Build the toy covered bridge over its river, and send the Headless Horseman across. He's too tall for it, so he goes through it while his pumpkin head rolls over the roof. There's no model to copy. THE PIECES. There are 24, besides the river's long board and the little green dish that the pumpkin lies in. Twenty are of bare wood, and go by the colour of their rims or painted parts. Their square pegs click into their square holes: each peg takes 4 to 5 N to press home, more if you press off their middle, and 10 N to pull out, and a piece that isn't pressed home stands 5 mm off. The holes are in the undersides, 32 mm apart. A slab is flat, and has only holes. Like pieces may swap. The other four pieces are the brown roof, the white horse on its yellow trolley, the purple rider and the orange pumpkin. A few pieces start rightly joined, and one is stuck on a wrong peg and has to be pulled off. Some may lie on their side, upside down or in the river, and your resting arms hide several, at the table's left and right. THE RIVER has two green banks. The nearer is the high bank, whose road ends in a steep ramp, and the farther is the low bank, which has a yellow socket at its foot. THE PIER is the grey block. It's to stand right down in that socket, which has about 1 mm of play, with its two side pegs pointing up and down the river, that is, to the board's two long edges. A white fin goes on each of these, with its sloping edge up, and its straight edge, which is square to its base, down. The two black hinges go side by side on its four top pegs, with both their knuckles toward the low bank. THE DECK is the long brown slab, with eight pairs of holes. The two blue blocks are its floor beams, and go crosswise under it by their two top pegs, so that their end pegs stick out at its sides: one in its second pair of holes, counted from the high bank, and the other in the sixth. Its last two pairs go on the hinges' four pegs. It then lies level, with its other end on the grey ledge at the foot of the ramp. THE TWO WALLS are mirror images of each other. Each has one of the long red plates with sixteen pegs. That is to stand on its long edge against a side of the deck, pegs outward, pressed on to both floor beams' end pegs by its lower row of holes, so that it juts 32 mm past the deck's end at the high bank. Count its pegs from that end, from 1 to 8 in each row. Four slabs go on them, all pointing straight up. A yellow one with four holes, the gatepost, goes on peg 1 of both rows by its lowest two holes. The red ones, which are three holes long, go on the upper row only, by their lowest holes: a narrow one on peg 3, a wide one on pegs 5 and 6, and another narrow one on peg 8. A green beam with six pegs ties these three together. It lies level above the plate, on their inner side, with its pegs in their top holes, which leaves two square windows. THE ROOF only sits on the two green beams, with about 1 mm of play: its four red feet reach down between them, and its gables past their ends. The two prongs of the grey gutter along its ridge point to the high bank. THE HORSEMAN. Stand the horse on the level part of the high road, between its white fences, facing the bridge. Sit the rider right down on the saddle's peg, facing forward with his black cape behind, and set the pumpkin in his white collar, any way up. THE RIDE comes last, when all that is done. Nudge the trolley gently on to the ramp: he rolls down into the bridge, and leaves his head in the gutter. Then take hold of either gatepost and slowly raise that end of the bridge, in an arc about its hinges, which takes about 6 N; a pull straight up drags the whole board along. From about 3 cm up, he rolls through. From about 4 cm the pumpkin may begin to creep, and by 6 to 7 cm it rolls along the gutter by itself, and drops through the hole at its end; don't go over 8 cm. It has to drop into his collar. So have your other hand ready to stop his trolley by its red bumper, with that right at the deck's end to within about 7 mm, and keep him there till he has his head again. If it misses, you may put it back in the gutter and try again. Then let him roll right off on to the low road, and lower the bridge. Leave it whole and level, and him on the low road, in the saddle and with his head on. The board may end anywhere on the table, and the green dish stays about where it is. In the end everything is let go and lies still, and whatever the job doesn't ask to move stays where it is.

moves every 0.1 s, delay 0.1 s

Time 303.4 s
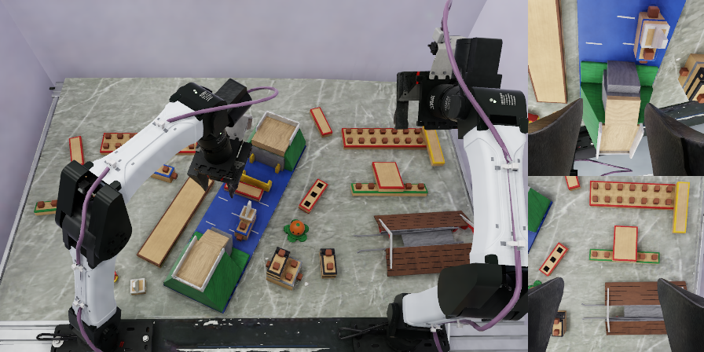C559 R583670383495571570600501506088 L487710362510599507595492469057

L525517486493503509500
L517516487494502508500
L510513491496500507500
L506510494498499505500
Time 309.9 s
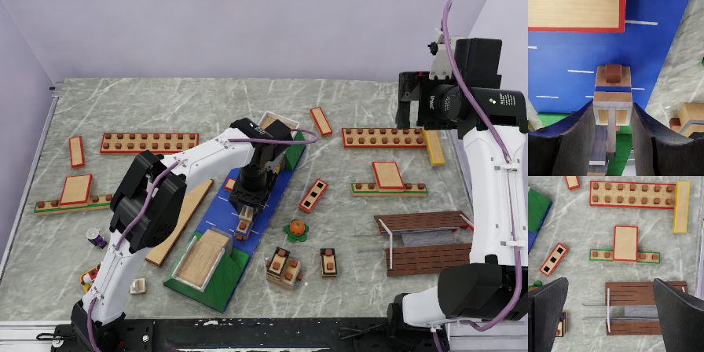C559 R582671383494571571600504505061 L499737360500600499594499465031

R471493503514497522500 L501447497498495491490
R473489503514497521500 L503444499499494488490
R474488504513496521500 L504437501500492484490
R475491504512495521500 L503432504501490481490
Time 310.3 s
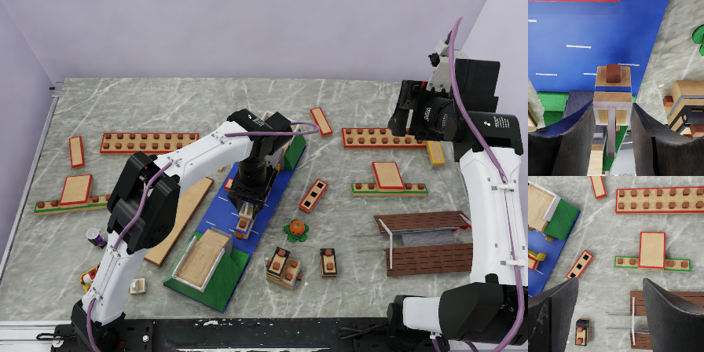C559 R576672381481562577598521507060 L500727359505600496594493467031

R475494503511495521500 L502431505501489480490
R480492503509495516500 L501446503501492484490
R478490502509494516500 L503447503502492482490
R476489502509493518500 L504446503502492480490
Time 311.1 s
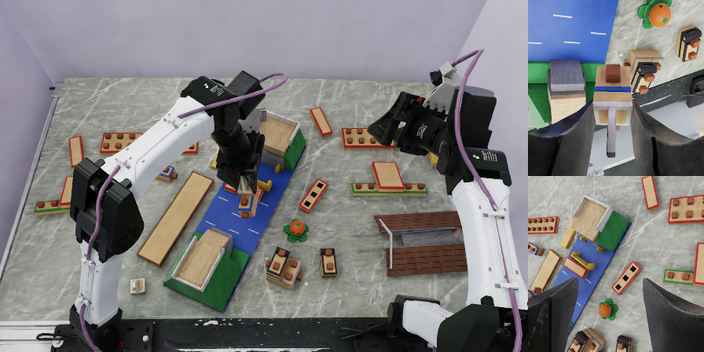C559 R565677379459544580585550516060 L500702361535594501592466483031

R474490498508490520500 L506453506504494475490
R471489497508488521500 L507455506504494473490
R466493494508485524500 L506456507504494469490
R465494492507484525500 L505451510506494466490
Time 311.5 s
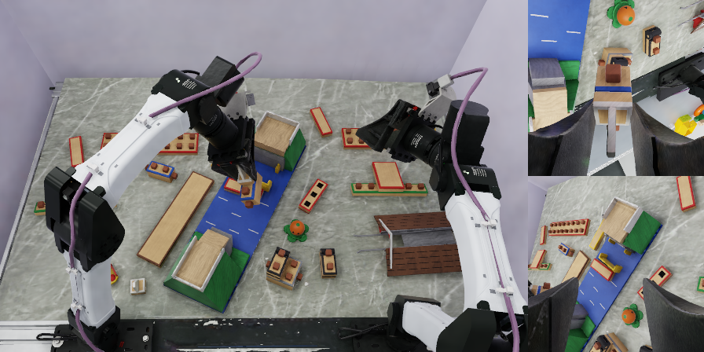C559 R559679378447533578573565522060 L499694361552586505585449490031

R463492492507482524500 L505451511508495464490
R462490491507481524500 L507452511509497463490
R462490490506479522500 L507458509510500463490
R461494489504478521500 L506460509511502463490
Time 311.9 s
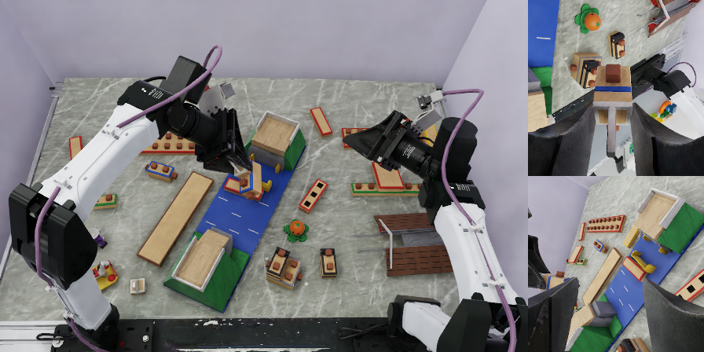C559 R551681376432518571553579531060 L498688362572569511570428495031

R463496488502477520500 L504462508512504463490
R464497487502477518500 L503463507513505464490
R465497486501477516500 L502464506515507465490
R466497485501477515500 L500465504516508467490
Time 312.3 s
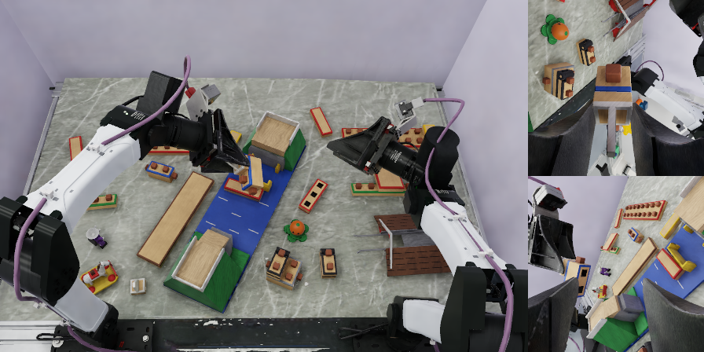C559 R542684374419506558532588536060 L498687363587547514548413495031

R466498484500476514500 L499466503517509470490
R467500483499475513500 L497468501518510472490
R466503483498474511500 L496470500519511475490
R466504481497473510500 L495474498519512477490
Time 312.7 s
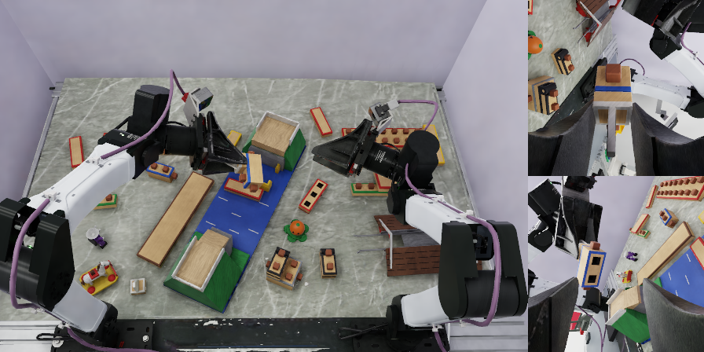C559 R532688372409497540512592536060 L498687364596526513528405489031

R465506481496473508500 L493482499519512480490
R465504482496472506500 L492494501518512483490
R467501487497475504500 L490511503512509489490
R472499491498479503500 L489519504508506493490
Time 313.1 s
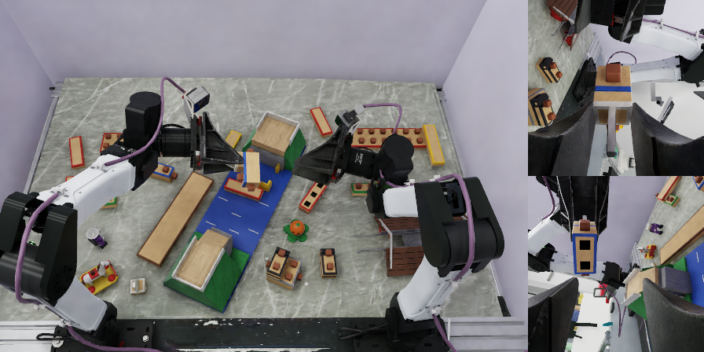C559 R522693368402492517498596528060 L497688364599511507512403478031

R477501493498483502500 L489519503505503496490
R482502495498487501500 L491513502505502497490
R482501496499490500500 L493505502506502497490
R482499496500492500500 L494499502506502497490
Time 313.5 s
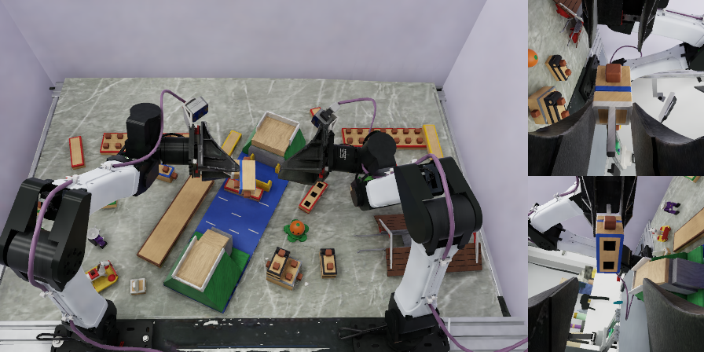C559 R516694367400491504493597524060 L496695365599510506511403479031

R482498498501494500500 L494496502506502497490
R484500499500495500500 L494496501505502498490
R485502501499496499500 L495497501504502498490
R486502502498497499500 L495498501504502498490
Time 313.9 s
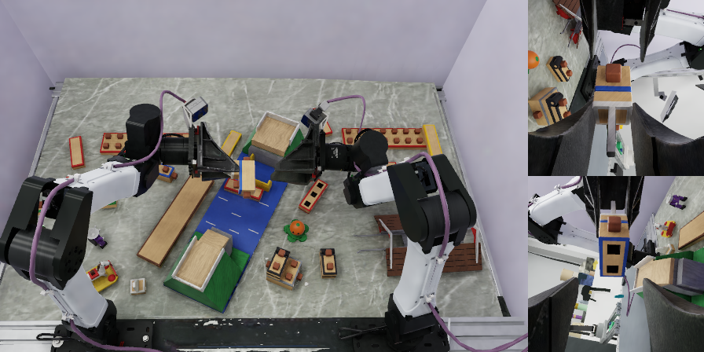C559 R512694365400491499491596526060 L495694365599509505510403477031

R485502503498497499500 L496498501504501499490
R485503503499497500500 L497498501503501499490
R488504504 L499498500
R491503504
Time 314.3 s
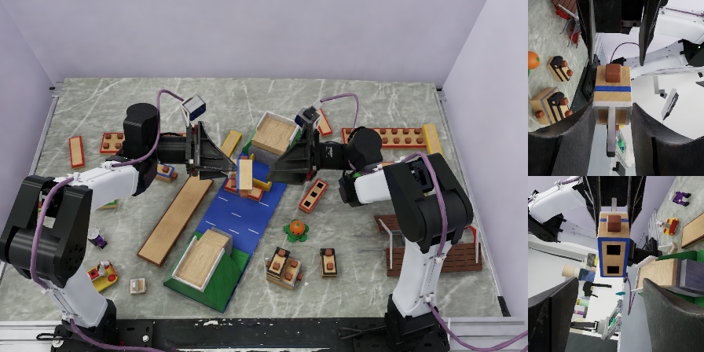C559 R510694365400491496491597524060 L494694365600507504508403475031

R493501504
R494499503
R494499503
R494499503
R495499503
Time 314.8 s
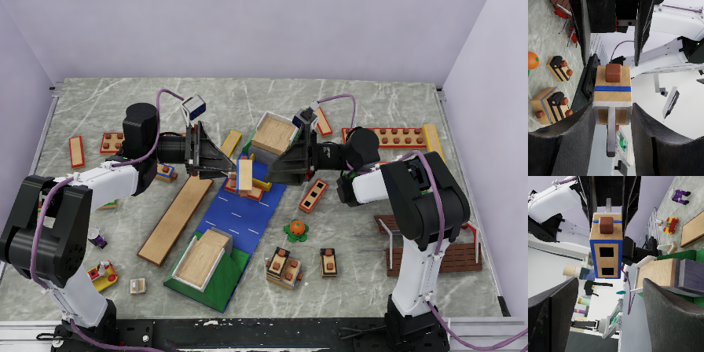C559 R509694365400491496491597524060 L494694365600507504508404474031

R496500503
R498500502
R499500502
hold
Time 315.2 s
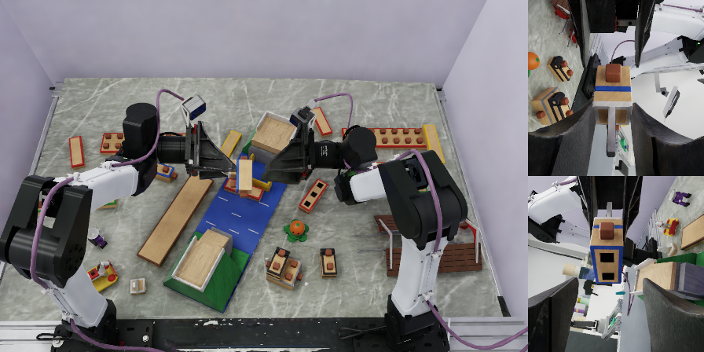C559 R508694366400491496490596525060 L494694365600507504508404474031

hold
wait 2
R498498500
R496495499
R491495499
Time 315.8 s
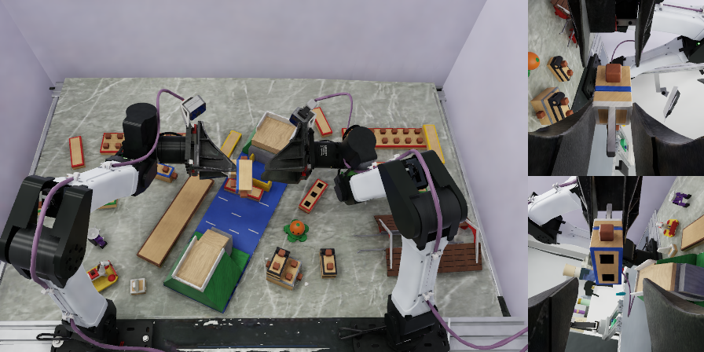C559 R508694366400491496490597523060 L494694365600507504508404474031

R487494499
R490494499
R491494500
R492494500
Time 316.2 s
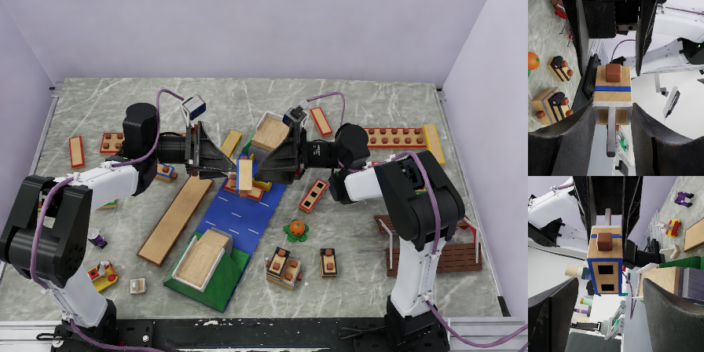C559 R504694366400492495491597522060 L494694365600507504508404474031

R492494500
R491494499
R491494499
R492494500
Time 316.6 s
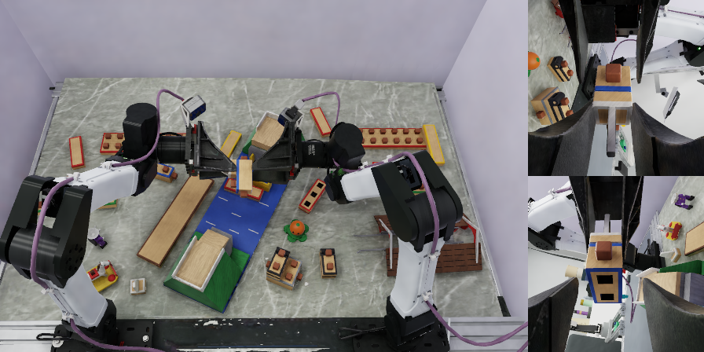C559 R501694366400492496491597522060 L494694365600507504508404474031

R493494500
R496495500
R499495500
R500496499
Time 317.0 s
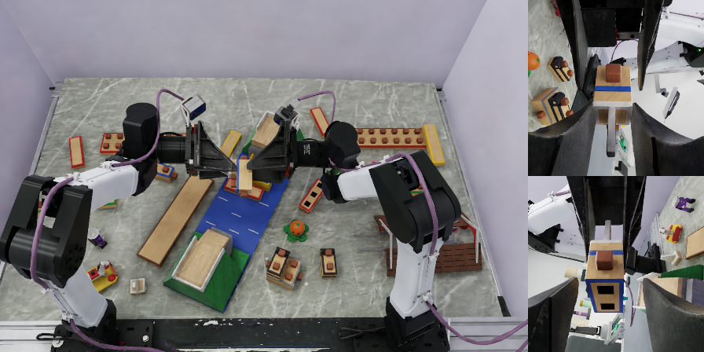C559 R499693366400492496491597522060 L494694365600507504508404474031

R501496499
R501495499
R501495498
R501495498
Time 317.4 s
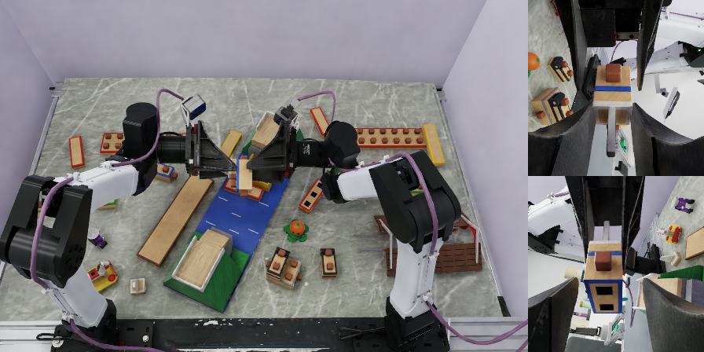C559 R499694366400492496491597522060 L494694365600507504508404474031

R501495498
R501495498
R501495499
R501496499
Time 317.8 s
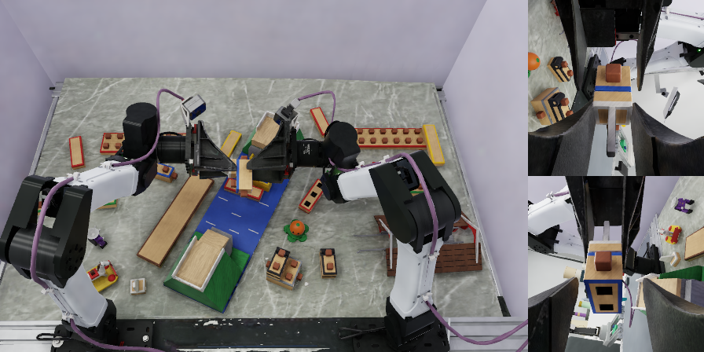C559 R499693366400492496491597523060 L494694365600507504508404474031

R500497499
hold
hold
hold
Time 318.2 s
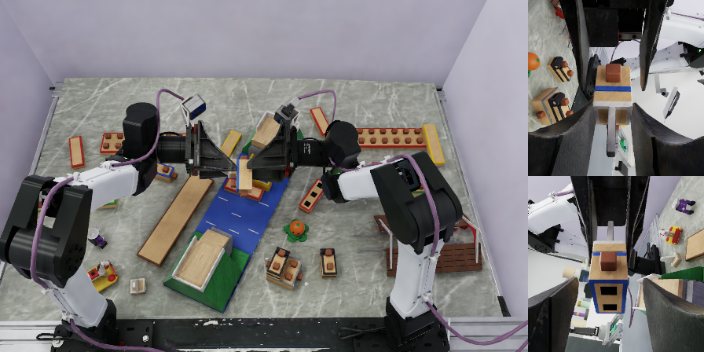C559 R499693366400491496491597524060 L494694365600507504508404474031

hold
R500500500500500500460
R500500500500500500460
R500500500500500500460
R500500500500500500469
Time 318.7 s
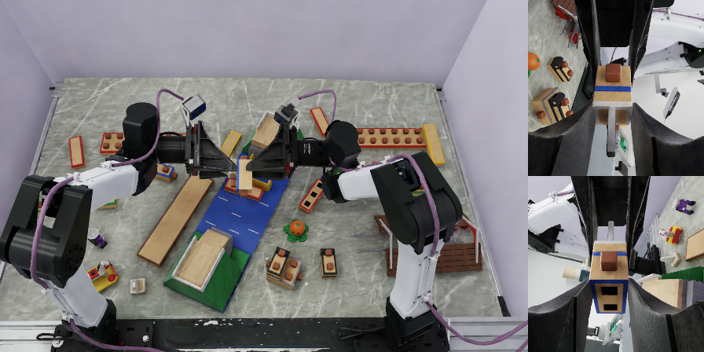C559 R499692366400491496491597524032 L494694365600507504508404474031

R500500500500500500469
R500500499500500500469
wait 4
R505501502499501499490 L496499500
R508502503 L493499500
R509503504 L492499500
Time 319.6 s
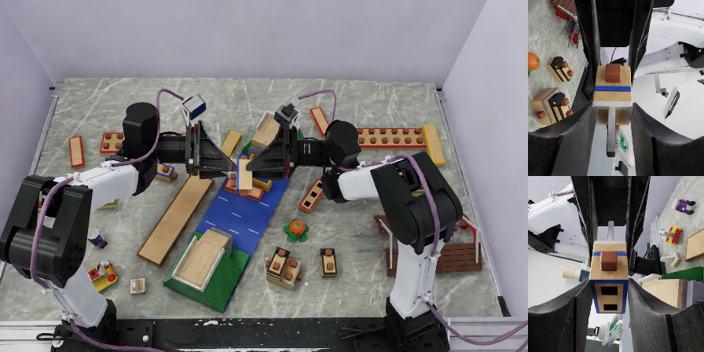C559 R499692366400492497491597524032 L494694365600507504508404474031

R511504503 L490499500
R513505505498501499490 L488499500499500499490
R515506506498502499490 L486498500
R517507507497502498490 L484498500
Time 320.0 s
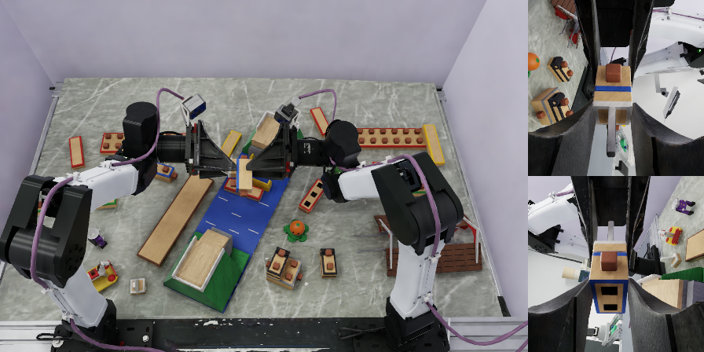C559 R499692366400492497491597524031 L494694365600507504508404474031

R520507508497502498490 L482497500
R520508508497502498490 L482497500
R519508507497502498490 L482497500
R519508507497502498490 L482497500
R519508507497502498490 L482497500
R519508507497502498490 L482497500
R519507507497502498490 L482497500
R519508507497502498490 L482498500
R519508507497502498490 L482497500
R519508507497502498490 L482497500
R519507507497502498490 L482497500
R519507507497502498490 L482498500
R520508508497502498490 L482497500
R521508508497502498490 L481496500500500498490
R521508508497502498490 L480495500
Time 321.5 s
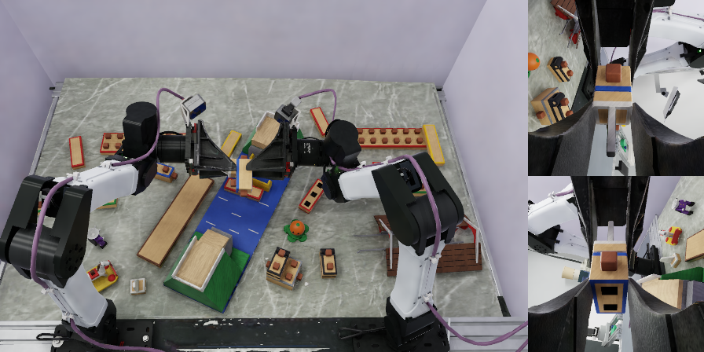C559 R499692366400492497491597524031 L494694365600507504508404474031

R522508508497502498490 L480494500
R522509508497502498490 L480494499501501498490
R522509509498502498490 L479494499
R522509509498502498490 L479494499
R522509509497502498490 L479493499
R522509508497502498490 L479493499
R522509509497502498490 L480494499
R522509509497502498490 L479494499
R522509508497502498490 L479493499
R522509508498502498490 L480493499
R522509509497502498490 L480494499
R522509508497502498490 L479494499
R522508508498502498490 L479493499
R522509509498502498490 L479494500
R523509509498502498490 L479494501500500498490
R523509509498503498490 L479494502
R523509510498503498490 L478493502
R523509510498503498490 L478494503500499498490
R523510510498503498490 L478494503
R523510510498503498490 L478494503
R523510510498503498490 L478494503
R523509510498503498490 L478494503500500494490
R523510510498503498490 L478495503500500490490
R523510509498502498490 L478496502500501491490
R523511507498501498490 L478496500501500493490
R523509506 L479493498502499504490
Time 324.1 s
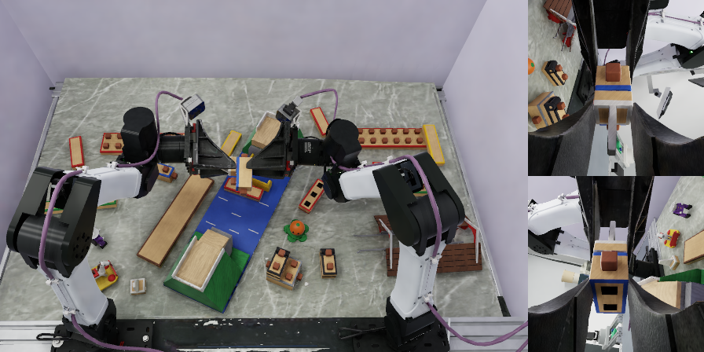C559 R499692367400492499492597524031 L494694367600500504501403476031

R523509505 L480491498502497513490
R523509505 L480491498502497513490
R523510505 L480493497501497509490
R523513505496500497490 L480498497500498501490
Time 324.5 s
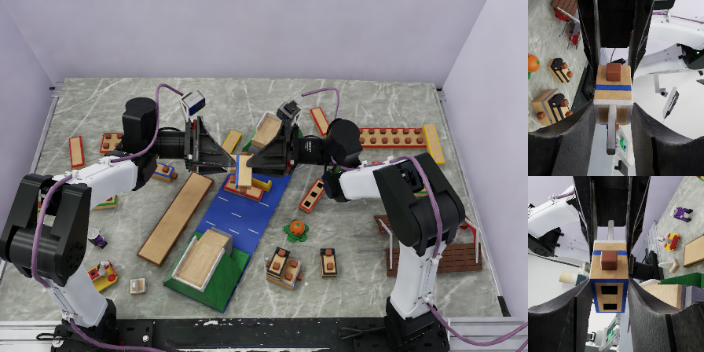C559 R500691367400491499491596527031 L493692367599510505511404474031

R519514504495500497490 L483500497500499495490
R505511497496499498490 L495501492500503494490
R495507494497497499490 L500501489500504495490
R494505496 L500501491499504497490
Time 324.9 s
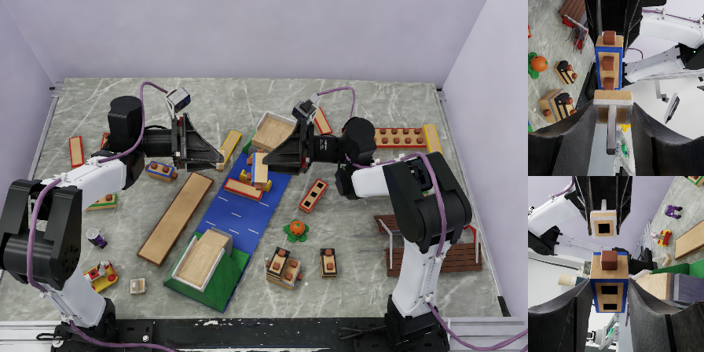C559 R507694369400493500494597525031 L488691369599506509508404473031

R494503498 L500502491499503498490
R496503501 L500505491498503499490
R498503503 L500506492497502500490
R499502504 L500506493497502500490
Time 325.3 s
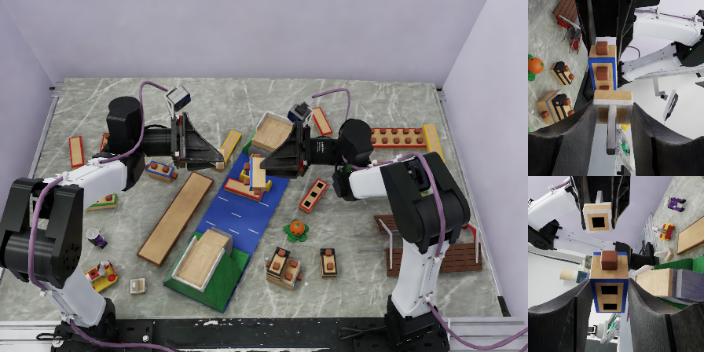C559 R506694368400494498493597524031 L488691368600505507507404472031

R500500504 L500504496
R500499503 L500502497
R500498503
R500498503
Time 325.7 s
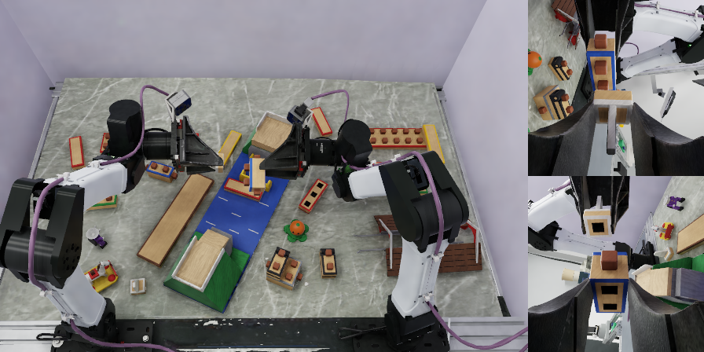C559 R506695368400494498494597522031 L488692367600505506506404474031

R500498502
R500498502
R500498501
hold
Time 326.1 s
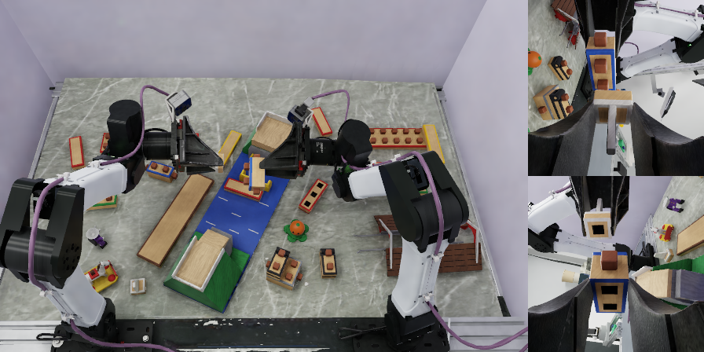C559 R506695369400494499494597522031 L488692367600505506506404474031

hold
L491504499497498502490
L481507498494496503490
L475512499489490505490
L472514499486485507490
